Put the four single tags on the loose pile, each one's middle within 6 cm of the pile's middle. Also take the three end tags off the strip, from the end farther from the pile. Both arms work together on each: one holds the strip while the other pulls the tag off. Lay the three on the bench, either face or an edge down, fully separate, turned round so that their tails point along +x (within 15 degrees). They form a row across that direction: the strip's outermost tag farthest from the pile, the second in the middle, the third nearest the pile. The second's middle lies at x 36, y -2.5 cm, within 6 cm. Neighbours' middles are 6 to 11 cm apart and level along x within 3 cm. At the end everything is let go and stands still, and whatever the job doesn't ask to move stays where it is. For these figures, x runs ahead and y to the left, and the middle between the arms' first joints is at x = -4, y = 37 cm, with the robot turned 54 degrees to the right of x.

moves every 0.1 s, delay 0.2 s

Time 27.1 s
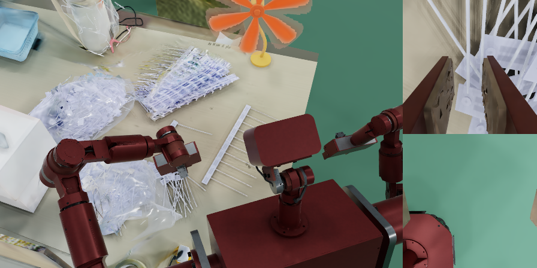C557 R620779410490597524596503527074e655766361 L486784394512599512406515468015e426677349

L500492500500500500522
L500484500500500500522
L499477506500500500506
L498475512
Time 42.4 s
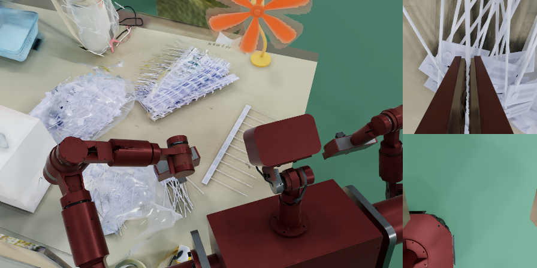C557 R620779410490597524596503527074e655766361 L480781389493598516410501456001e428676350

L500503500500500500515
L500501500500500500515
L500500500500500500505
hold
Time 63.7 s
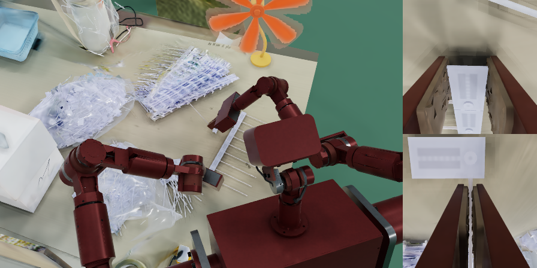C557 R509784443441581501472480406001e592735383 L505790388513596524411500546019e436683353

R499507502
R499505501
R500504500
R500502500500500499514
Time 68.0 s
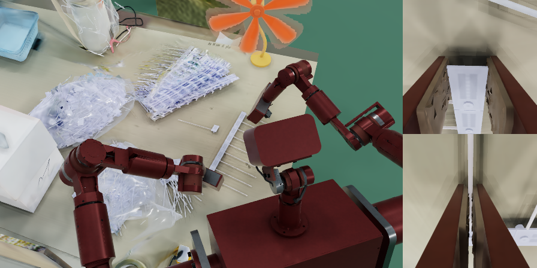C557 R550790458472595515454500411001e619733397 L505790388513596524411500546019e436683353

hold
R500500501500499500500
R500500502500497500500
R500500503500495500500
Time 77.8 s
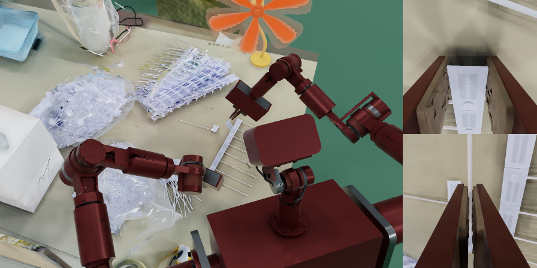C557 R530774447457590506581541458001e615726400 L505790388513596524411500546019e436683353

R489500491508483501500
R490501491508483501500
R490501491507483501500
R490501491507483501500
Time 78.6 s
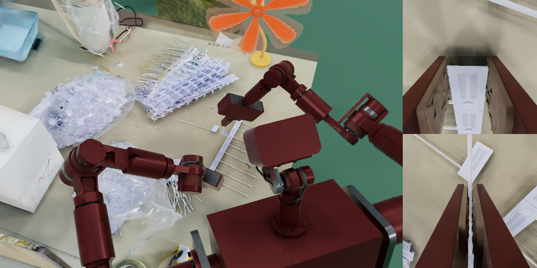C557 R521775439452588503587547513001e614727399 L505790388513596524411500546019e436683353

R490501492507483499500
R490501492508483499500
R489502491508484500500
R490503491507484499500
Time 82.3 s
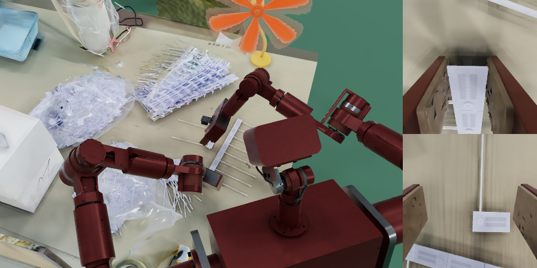C557 R505776425455589496530519593052e600720396 L505790388513596524411500546019e436683353

hold
R510503508501501498500e503501501
R538508528503503491500e512503505
R570512547505507485500e521505509
R589511555506510482500e528508510
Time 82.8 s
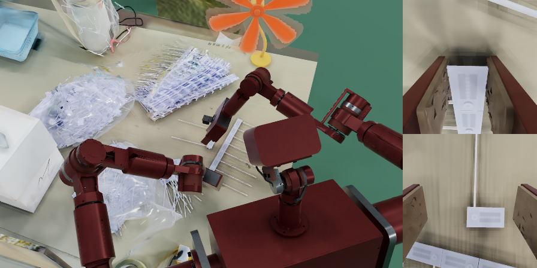C557 R509777428458591497531517593052e602721396 L505790388513596524411500546019e436683353

R588509549505510482500e526507509
R561504531503508488500e517503506
R525501512501504495500e508501502
R505500502
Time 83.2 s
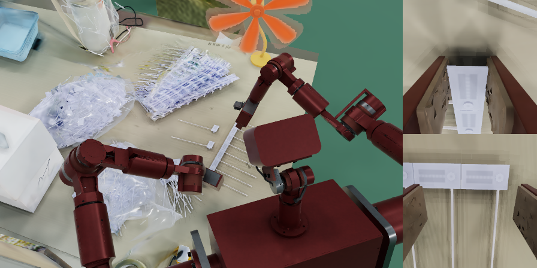C557 R542781448482598508545501589052e611723399 L505790388513596524411500546019e436683353

hold
hold
hold
R499506502499500501464
R497512503499500501464
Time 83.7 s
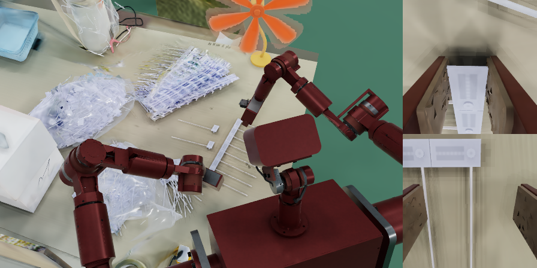C557 R546781449485598509547500588052e612723400 L505790388513596524411500546019e436683353

R496513503500500500487
R498509501
R499509500
R500512500
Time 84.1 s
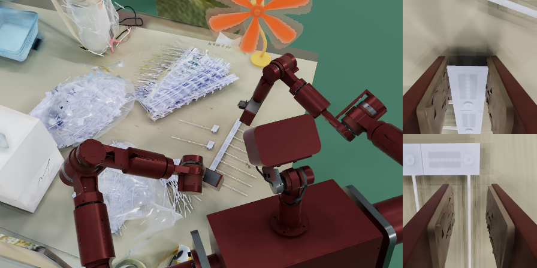C557 R545785450484598508547501588018e611724399 L505790388513596524411500546019e436683353

R500511500
R500508500
R500506500
R500503500500500500483
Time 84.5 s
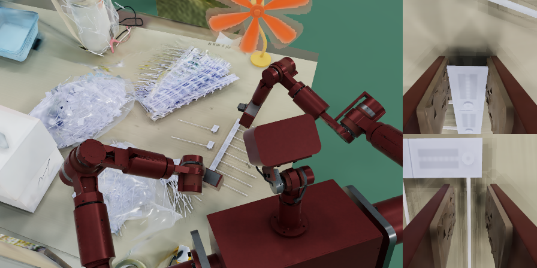C557 R544789450484598508547501588017e611725399 L505790388513596524411500546019e436683353

R500501500500500500483
hold
hold
hold
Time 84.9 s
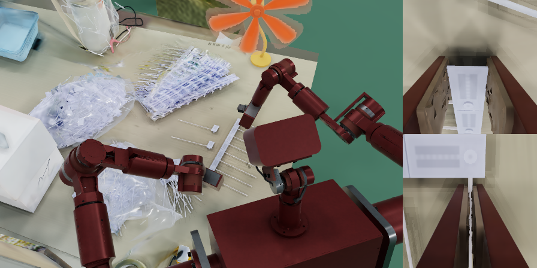C557 R544790450484598508546501589001e610725398 L505790388513596524411500546019e436683353

R500500500500502500500
R501500499500503500500
R502500499500504500500
R502500499500506500500
R502500499500507500500
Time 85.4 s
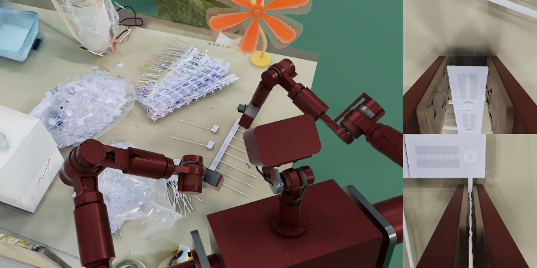C557 R544790450484598508548500588001e610725398 L505790388513596524411501546019e436683353

R503500498500507500500
R503500498500507500500
R502500498500507500500
R502500502499504500500
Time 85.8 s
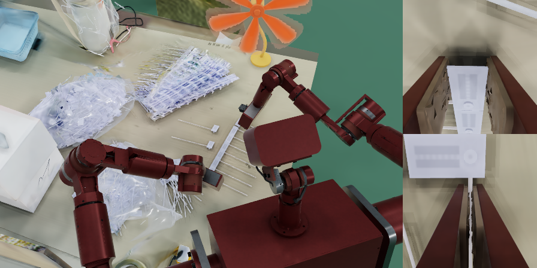C557 R546790450485598510558500582001e612727398 L505790388513596524411500546019e436683353

R503500505
R504499507
R505498509
R504492508
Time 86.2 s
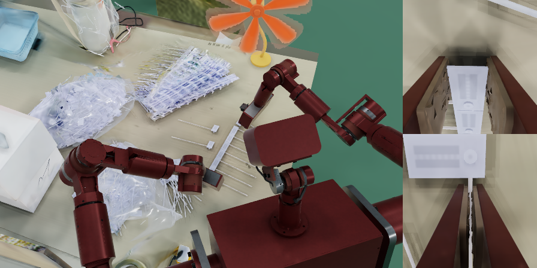C557 R547790451485598510561501579001e612727398 L505790388513596524411500546019e436683353

R503487506
R498480502
R494474499
R488472493501506502500
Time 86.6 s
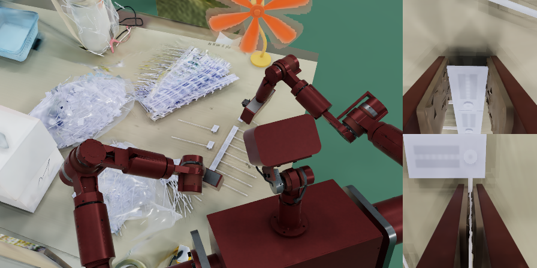C557 R548787453486599510561501579001e612724399 L505790388513596524411500546019e436683353

R482473488501512505500
R488486492501507503500
R497497498
hold
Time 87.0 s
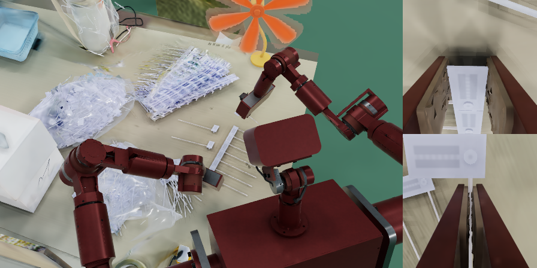C557 R543776451483598512569503573001e611722400 L505790388513596524411500546019e436683353

hold
hold
R495499496499507502508 L500500500500500500515
R491500492497514504500 L500500500500500500515
R490500491497515505500 L500500500500500500506
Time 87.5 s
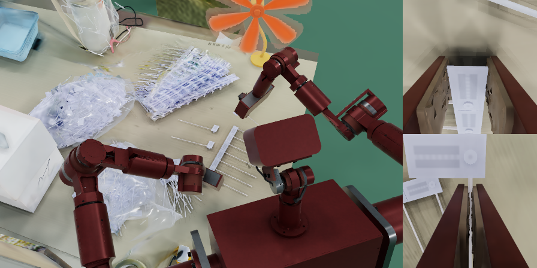C557 R542775450483598513571503571001e610723399 L505790388513596524411500546023e436683353

R491500491497515504500
R490501490497516504500
R490501490497516505500
R490500490497515505500 L500494500
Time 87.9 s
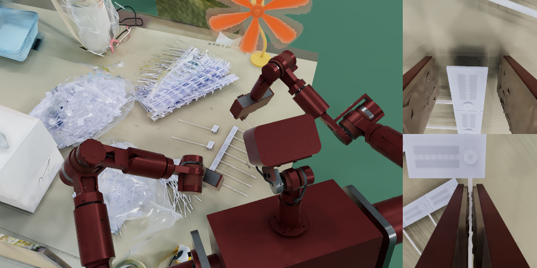C557 R539775447479597513585511552001e609726398 L505790388513596524411500546033e436683353

R491500490496515505500 L500488500
R490500490496515505500 L500486500
R490501491496515505500 L500486500
R490500491495515505500 L498489498499500501540
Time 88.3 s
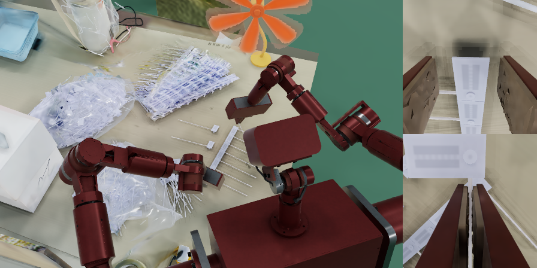C557 R534775442475596513593520530001e608730395 L505787388513596524411501546033e436682353

R490500491495515505500 L495491495498500501540
R490500490495515505500 L494492494498500501516
R490500490495515505500 L494493495498500501500
R490500490495515505500 L494493495498500501500
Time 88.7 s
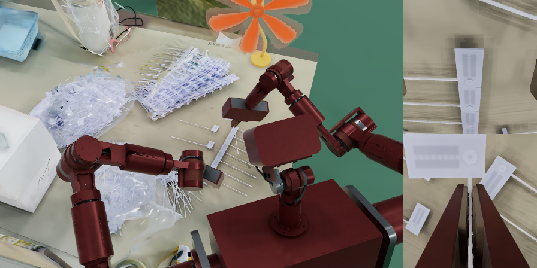C557 R530775439471595512596529506001e605734392 L504783386512597523411501546074e435678352

R490501490494515505500 L494492494498500502500
R490501490494515505500 L494492494498500502500
R490500490494514505500 L494492494498500501500
R490500490493514505500 L494492494497500501500
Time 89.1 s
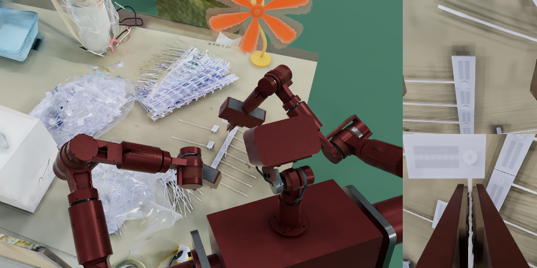C557 R526776435467594512592535481001e603737388 L502780384510598520411500546074e434675351

R490500491493515505500 L494493494
R490501491493515505500 L495493494498500501500
R490501490492514504500 L494492495498500502500
R490501490492514504500e497503495 L494492495498500501500e495499498
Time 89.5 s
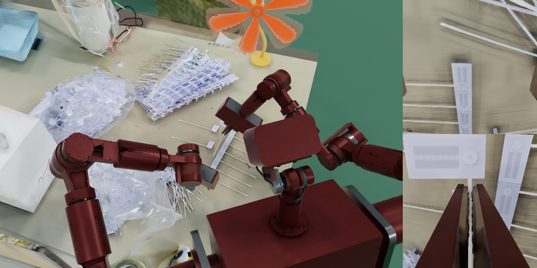C557 R522776431462592510582538457001e600740384 L499777381509598516411500546074e432672350

R490500490492514504500e499504496 L494492494497500501500e493501498
R491501490492514504500 L494492494
R490501491492514504500 L495493494498500501500
R490501490491514504500 L494493494497500502500
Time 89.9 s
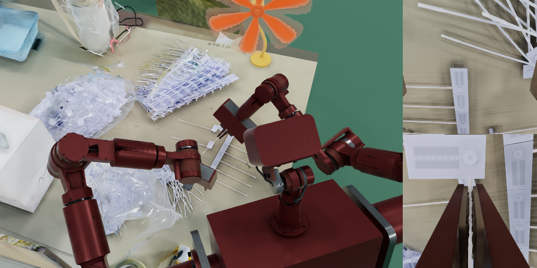C557 R518776426459591508568536436001e598742381 L497773379507599513411500546074e430671349

R490501490491514504500 L494492494497500502500
R490501490491514502500e498500497 L497496497
R490502490491514501500e498498500
R491501492491513501500
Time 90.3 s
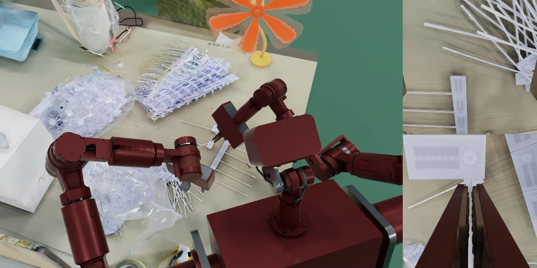C557 R514776423455589505553531421001e595744377 L495771376505599509411500546074e429669348

R491502491490513501500
R490502490491514500500
R490503490491514499500e496496500
R490503490491513499500e498495503
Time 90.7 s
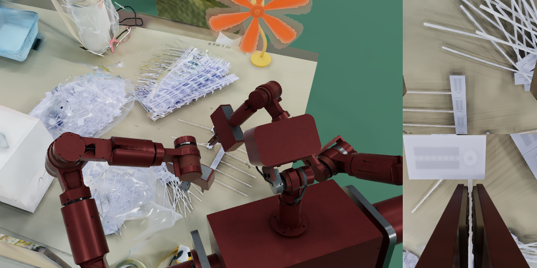C557 R509777419455589502531518407001e592743376 L495771376505599509411500546074e429669348

R491502492491513499500
R491503491491514499500 Le496505500
R491503491491513499500 Le496506500
R491504491492513499500e498495502
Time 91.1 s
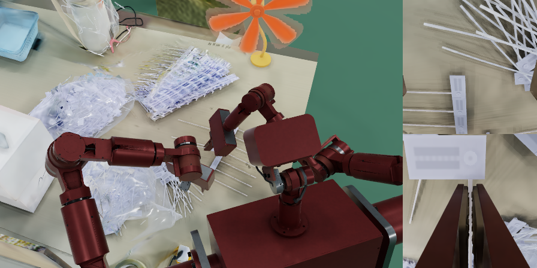C557 R506778414456590499511504401001e589741375 L495770376505599509411500546074e429669348

R490505491492513499500e501495505
R492505493492512498500
R491505492492513498500
R491505491492513498500
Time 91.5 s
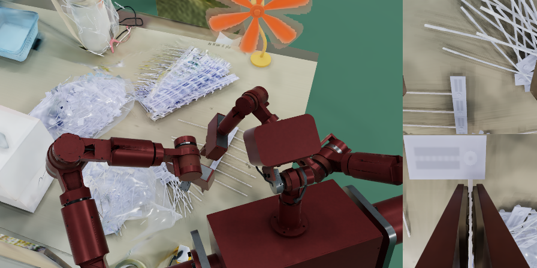C557 R502780411457590495491490401001e587739374 L495770376505599509411500546074e429670348

R491505492493512498500
R493507496496507499500
R495508499e501499502
R497507501e503499504
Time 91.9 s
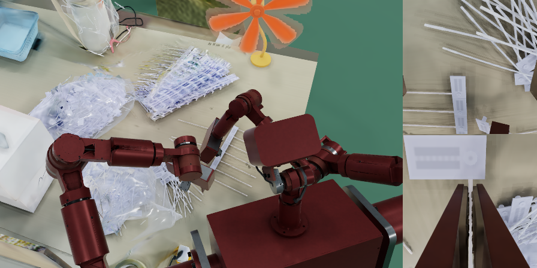C557 R498782408459591493473481406001e583737372 L495770376505599509411500546074e429671348

R497506502
R497505501
R498505500
R498505501 Le496505500
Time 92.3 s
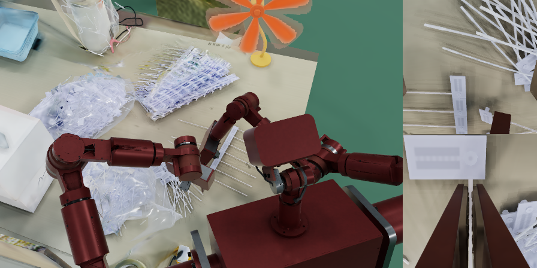C557 R497786408459591493472480406001e583737372 L495770376505599509411500546074e429671348

R499505501 Le496506500
R499503500
R499502500
R500502501500500500514
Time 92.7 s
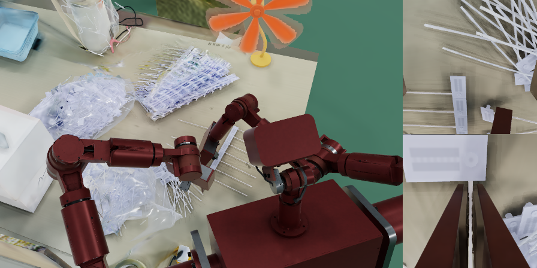C557 R496788408458591493472480406001e583737372 L495770376505599509411500546074e428672349

R500501501500500500514
hold
hold
hold
